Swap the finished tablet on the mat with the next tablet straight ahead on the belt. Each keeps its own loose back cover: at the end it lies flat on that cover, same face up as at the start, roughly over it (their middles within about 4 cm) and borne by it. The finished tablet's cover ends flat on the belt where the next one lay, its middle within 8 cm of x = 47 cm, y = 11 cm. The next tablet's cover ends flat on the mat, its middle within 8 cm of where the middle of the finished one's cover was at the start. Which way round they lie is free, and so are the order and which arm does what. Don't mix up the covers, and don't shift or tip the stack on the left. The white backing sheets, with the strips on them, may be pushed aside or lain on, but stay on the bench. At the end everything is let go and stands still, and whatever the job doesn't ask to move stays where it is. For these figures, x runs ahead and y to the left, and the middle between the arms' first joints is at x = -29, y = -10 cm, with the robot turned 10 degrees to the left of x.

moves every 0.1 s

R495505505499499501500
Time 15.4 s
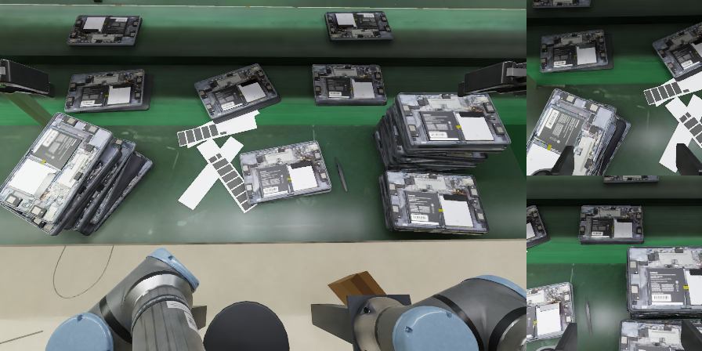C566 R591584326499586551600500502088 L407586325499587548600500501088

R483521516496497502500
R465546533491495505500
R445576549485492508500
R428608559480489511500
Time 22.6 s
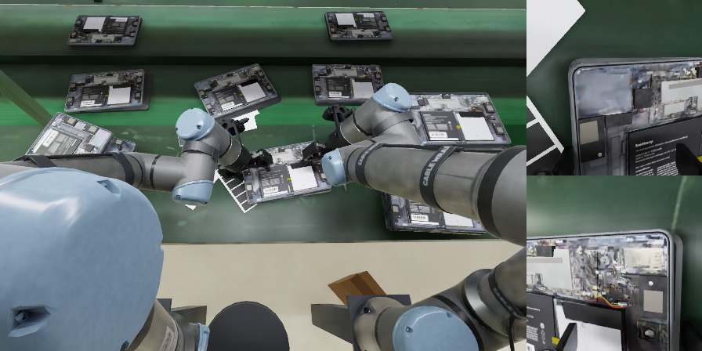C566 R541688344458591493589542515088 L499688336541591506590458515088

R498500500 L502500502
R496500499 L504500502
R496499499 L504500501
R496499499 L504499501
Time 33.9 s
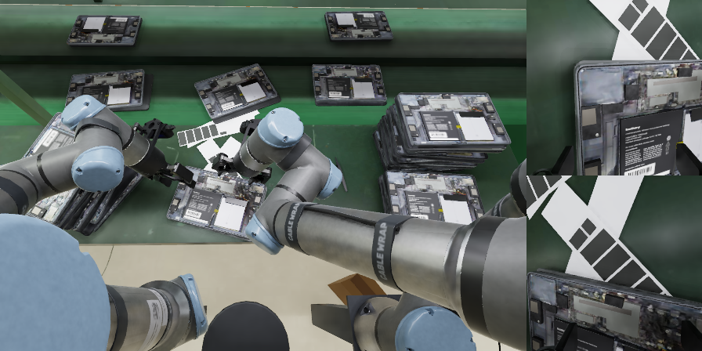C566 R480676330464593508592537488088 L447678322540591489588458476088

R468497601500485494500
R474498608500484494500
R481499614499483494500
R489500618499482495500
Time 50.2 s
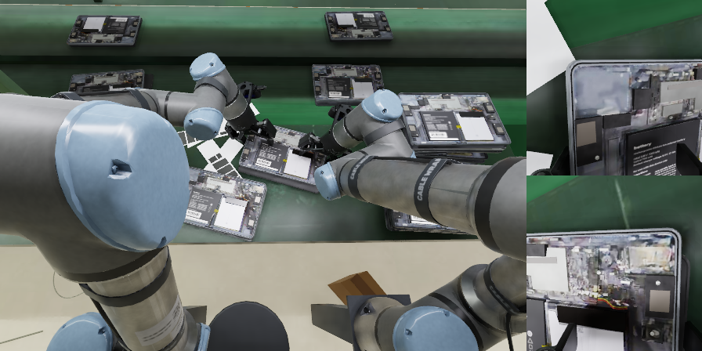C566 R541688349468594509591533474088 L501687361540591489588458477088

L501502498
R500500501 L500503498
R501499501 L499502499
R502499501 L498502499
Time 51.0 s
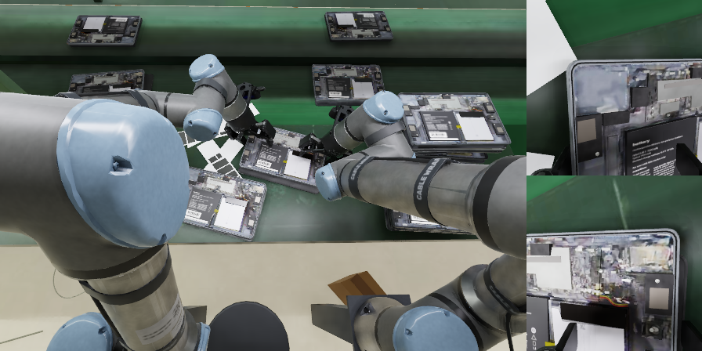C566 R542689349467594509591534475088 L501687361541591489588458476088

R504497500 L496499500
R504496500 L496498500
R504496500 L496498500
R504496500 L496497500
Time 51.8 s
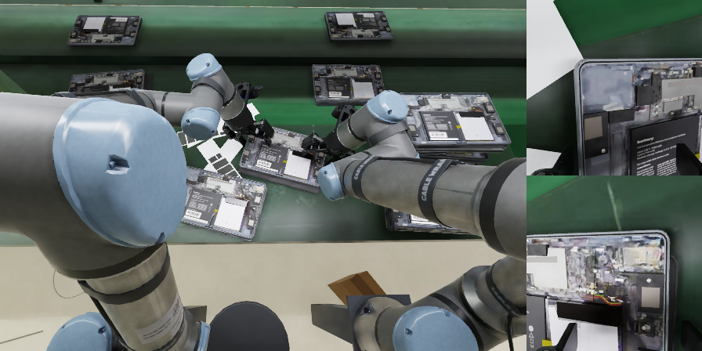C566 R543688349467594509591534475088 L500687361541591489587458477088

R500498500 L498498500
R500498500
hold
R503481500 L497483500
R505465499 L495468501
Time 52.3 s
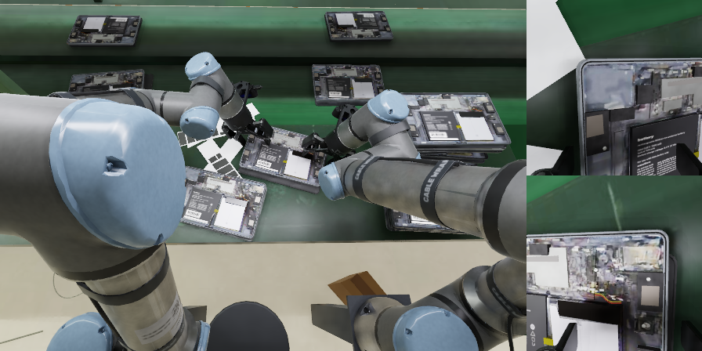C566 R544687348467594509591534475088 L499686361541591489587458477088

R505466499 L496469501
R503472500 L497474502
R502483500 L498484502
R501491500 L499492501
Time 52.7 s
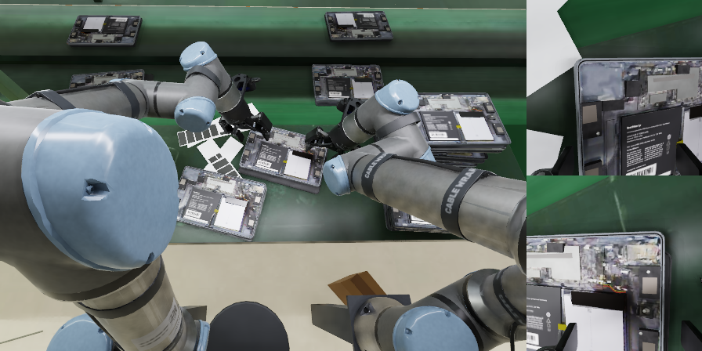C566 R545680348467594509591534475088 L498679361541590489587457477088

R500496501 L500497501
R500498501
L501502500
L501503500
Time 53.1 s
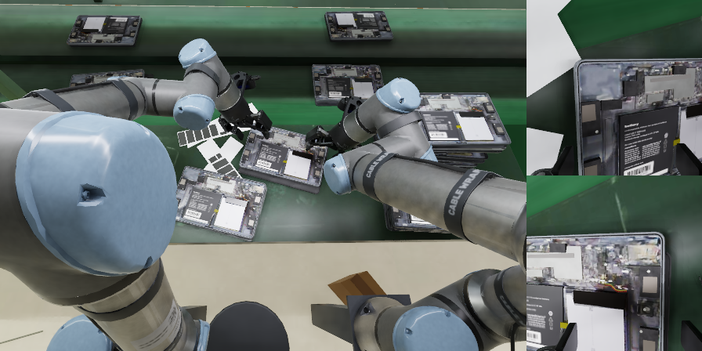C566 R545679348467594509591534475088 L498678361541590489587457477088

L501503500
L501503500
L501503499
L500503499
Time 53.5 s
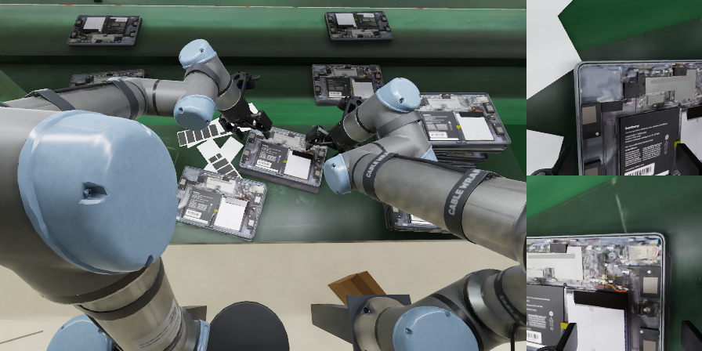C566 R545679348467594509591534475088 L498678361541591489587458476088

L500502499
hold
hold
hold
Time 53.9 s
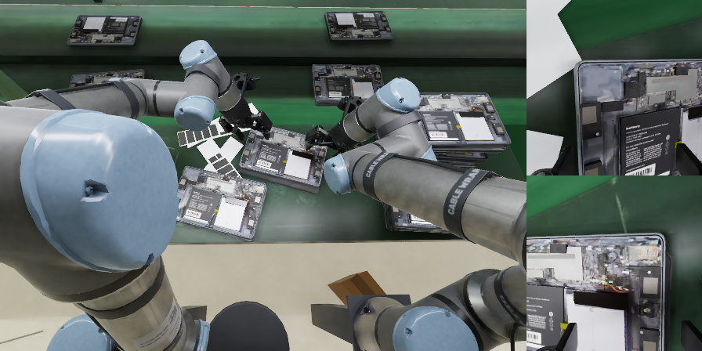C566 R545679348467594509591534475088 L498679361541590489587457477088

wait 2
L490498497
L464496487500501501500
L429493472
L396491451
L409492455
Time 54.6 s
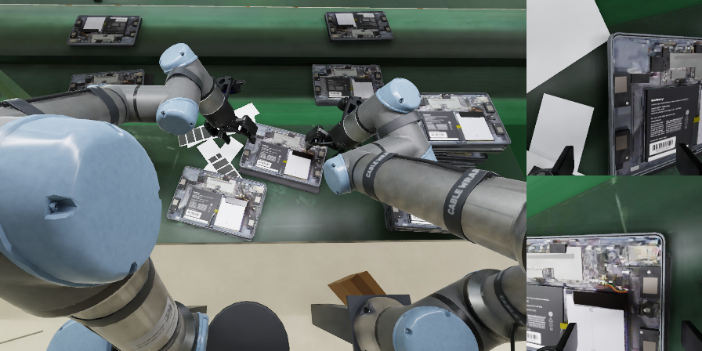C566 R545679348467594509591534475088 L484678355540591488588458476088

L399494437
L400498422
L421499434
L426503425
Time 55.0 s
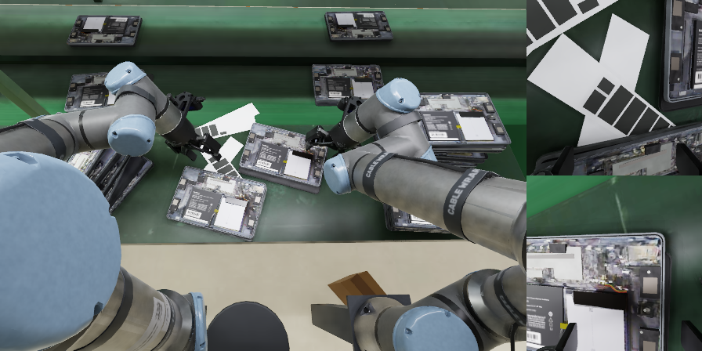C566 R545679348467594509591534475088 L461677340540591488588458476088

L439505426
L453506436500501499500
L468504453
L481503471
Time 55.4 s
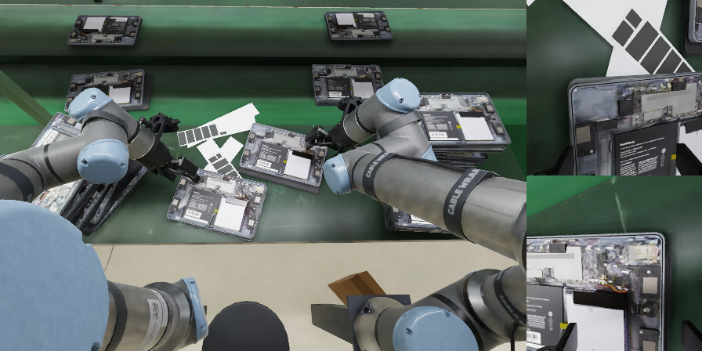C566 R545679348467594509591534475088 L449678325541591488587457476088

L490501485
L495500493
L497500497
L498500499
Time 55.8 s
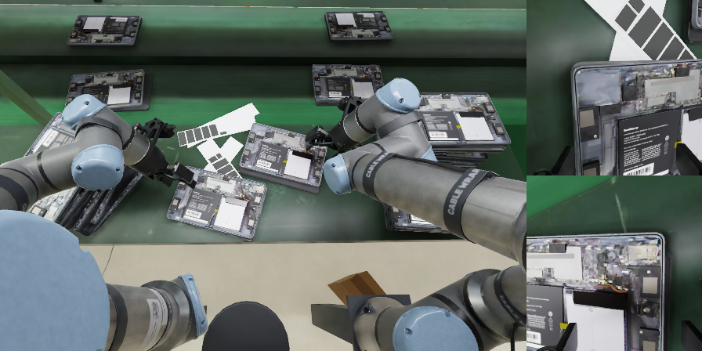C566 R545679348467594509591534475088 L447678322541590488587457475088

hold
hold
R493500497
R473501489
R447501475501500500500
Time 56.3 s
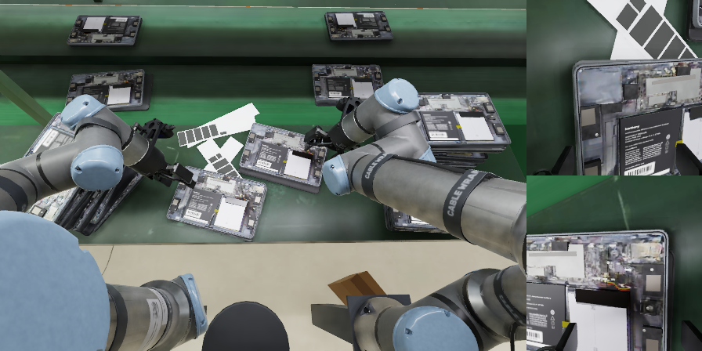C566 R543679347467594509591534475088 L447678322541590488587457475088

R419501458502500501500
R397500439502500502500
R415499447
R410498434502500504500
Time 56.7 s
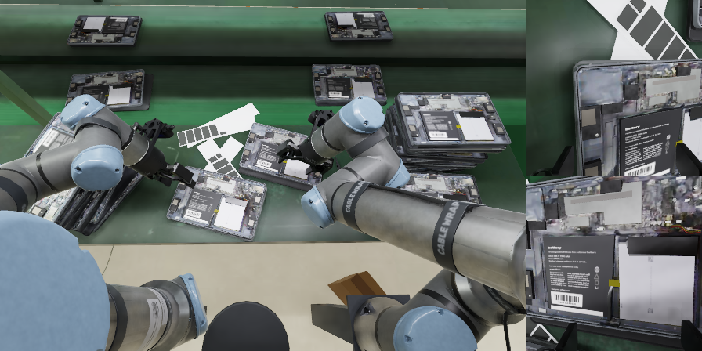C566 R522679336466594510590535475088 L447678322541590488587457475088

R411497425502500505500
R412496416501501506500
R422496417501501507500
R440496431500501506500
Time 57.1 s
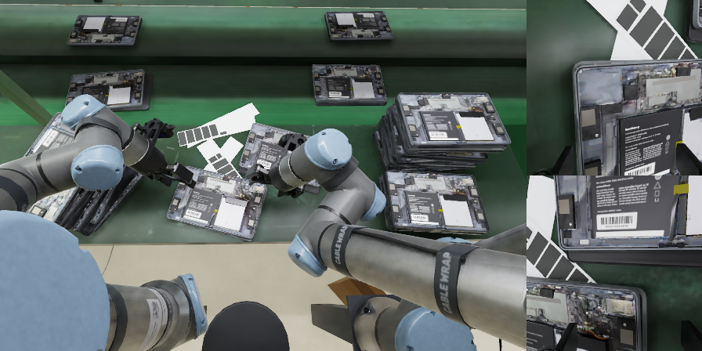C566 R501678318462592512589539475088 L447678322541590488587457475088

R461497452500500505500
R478498471
R489499485
R495499493
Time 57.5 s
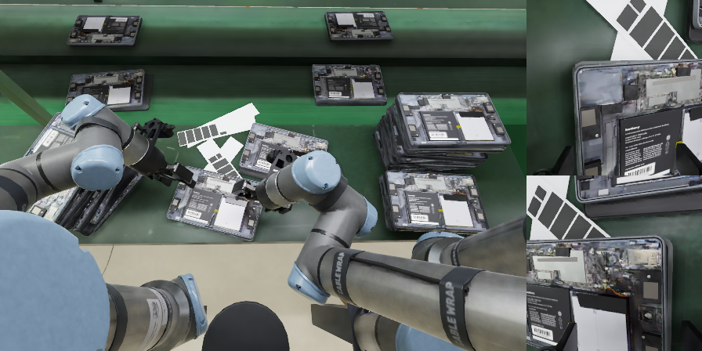C566 R494678309459591512587542475088 L447678322541590488587457475088

R498500497
hold
hold
hold
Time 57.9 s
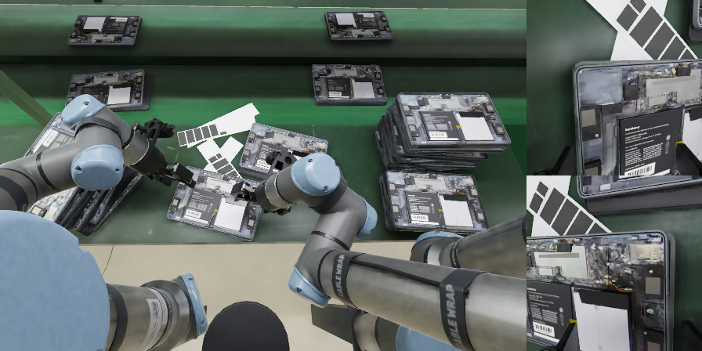C566 R493678309459590512587543476088 L447678322541590488587457475088

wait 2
R500506501 L501506500
R498512502 L502512499
R497517502 L503517499
R496521501 L505522498
R496523501 L505523498
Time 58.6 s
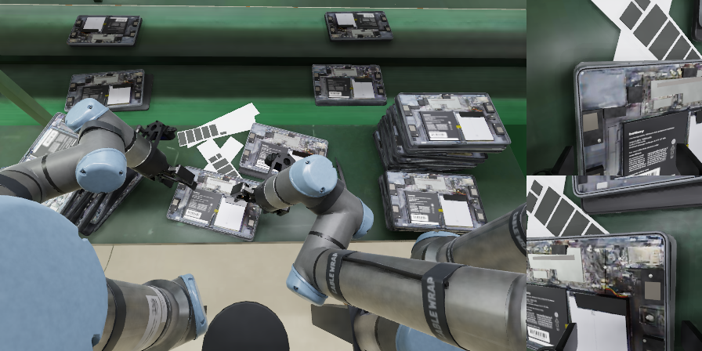C566 R493681309459590512587543476088 L447682322541590488587457475088

R496524501 L505524498
R497521501 L504521498
R496516500 L505517498
R496511500 L505512498
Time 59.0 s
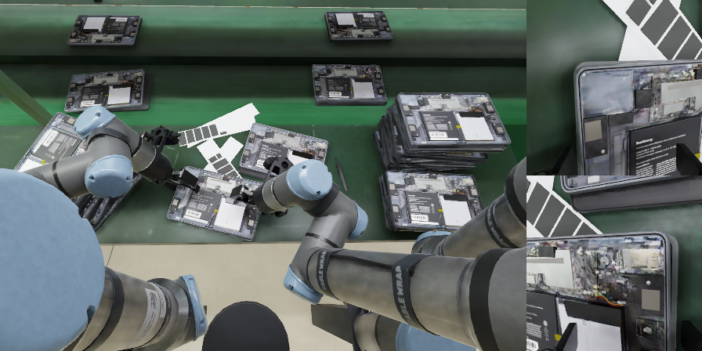C566 R492686309459590512587543475088 L448686322541590488587457475088

R496507500 L504508498
R497504500 L503505498
R497502500 L503503498
R497501500 L502502499
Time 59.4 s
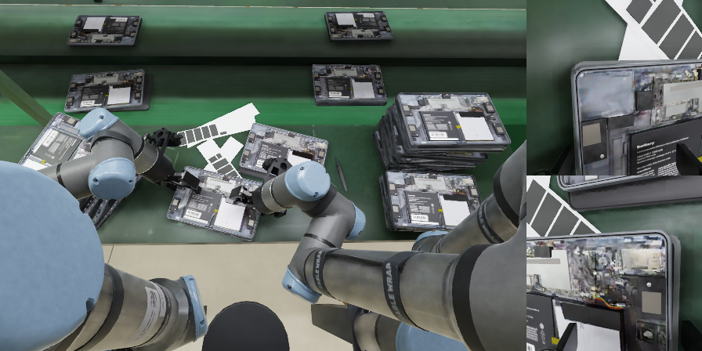C566 R491687309459591512587543475088 L449688321541590488587457475088

R498500500 L502501499
hold
R497500500 L502500499
R496500501 L503500499
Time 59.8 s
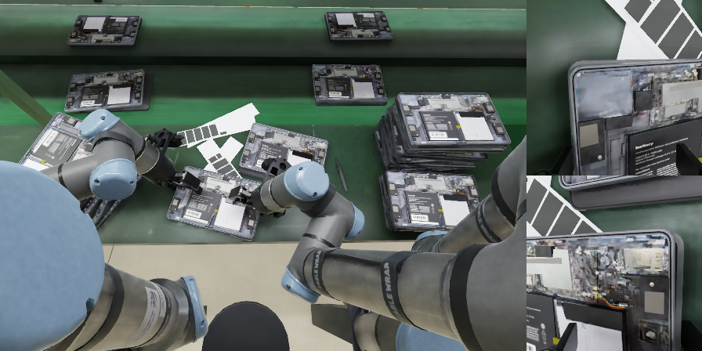C566 R491688310459590512587543475088 L450688321541590488587457475088

R496499501 L504499499
R496499501 L504498499
R497498501 L503497499
R497497501 L503496499
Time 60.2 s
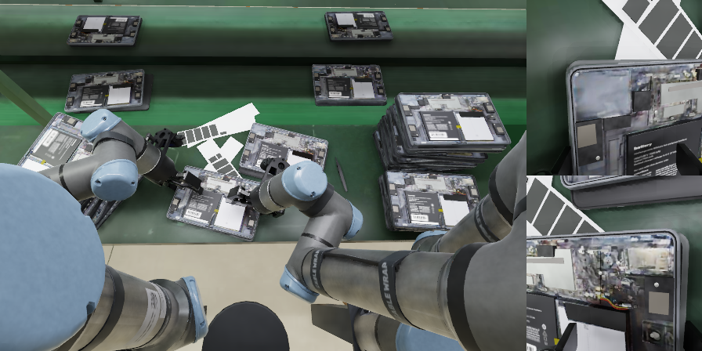C566 R490688310459591512587542475088 L450688321541591488587458475088

R497495501 L503495499
R497493501 L503494498
R497490501 L502492498
R497487501 L502490499
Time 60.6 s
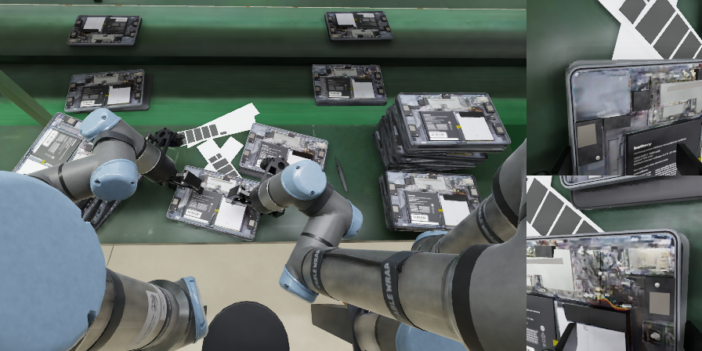C566 R490687310460591511588542475088 L450687321541591488587458475088

R497484501 L502487499
R497481501 L502485499
R497478501 L502482499
R496476501 L502479499
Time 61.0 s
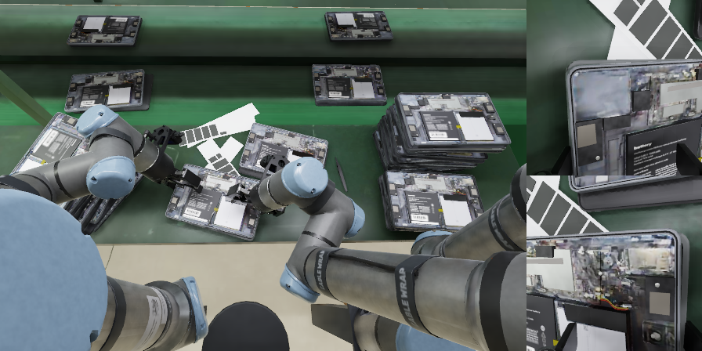C566 R490684310460591511588541475088 L450684321541591488587458475088

R496474501 L502477499
R496473501 L502475499
R497478501 L502480499
R497483501 L502486499
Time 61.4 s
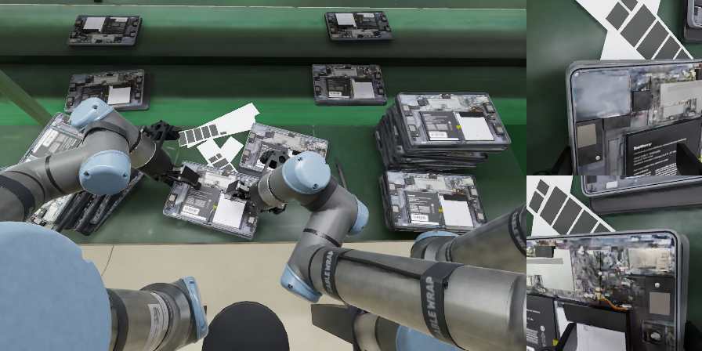C566 R490679310460591511588541475088 L450679321541591489587458475088

R497488501 L502492499
R497492501 L502495499
R497494501 L502497499
R497495501 L502498499
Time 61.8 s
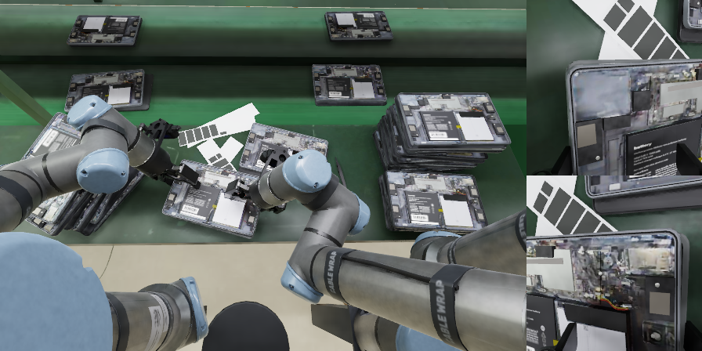C566 R490678310460591511588541475088 L450677321541591488587458475088

R497496501 L502498499
R497496501 L502498499
R497493506 L502496504
R498490512 L503493509500499500500
R498488516 L503491512
R499489519500499501500 L504493515
R499491522 L504495517500498499500
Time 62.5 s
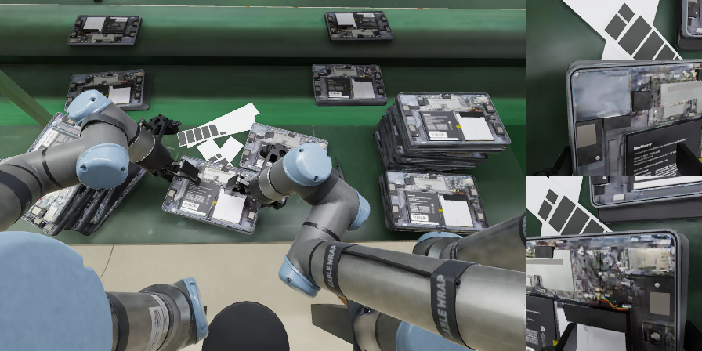C566 R490676313460591511588541475088 L450676324540591489588459476088

R500493524500498501500 L505497519
R500495525 L505498520
R500496526500497501500 L505498521500498499500
R500497526 L505498522
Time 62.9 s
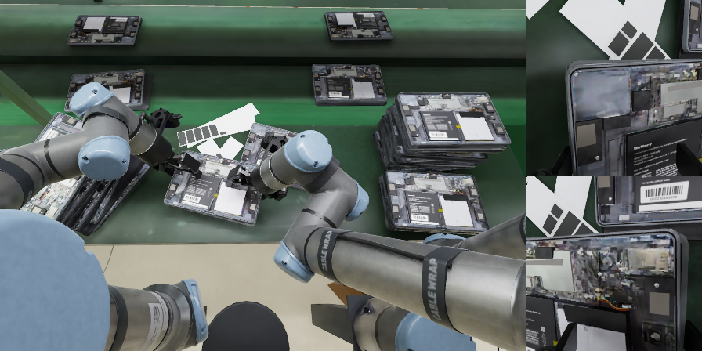C566 R491675318460591510588541476088 L451676329540591490588458477088

R500497526 L506499522
R500497524 L506499520499498499500
R500497523501498501500 L506499520
R500496524 L506499520
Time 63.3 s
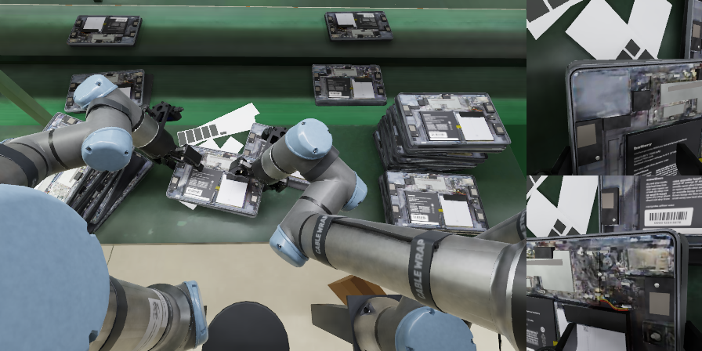C566 R492676324460591510588541478088 L451676334540591490588458479088

R500496524501498501500 L506499520500498499500
R500496525501497501500 L506499521
R499496525 L505499521
R499497526 L506499522500498499500
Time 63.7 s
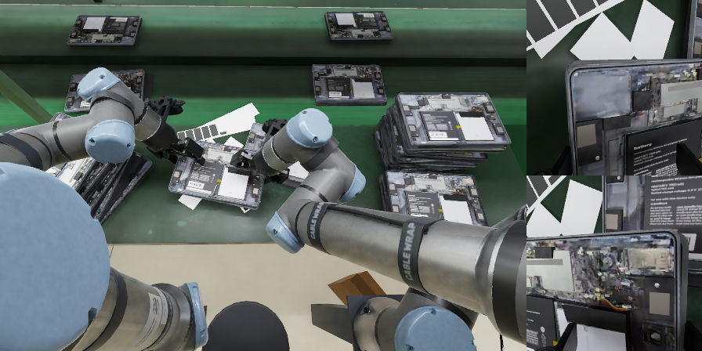C566 R493676330460591510589541479088 L452676339540591491589459480088

R499497526500498501500 L506499522
R499497523 L506499519
R499497522500498502500 L506499519
R499496522 L506499519500498499500
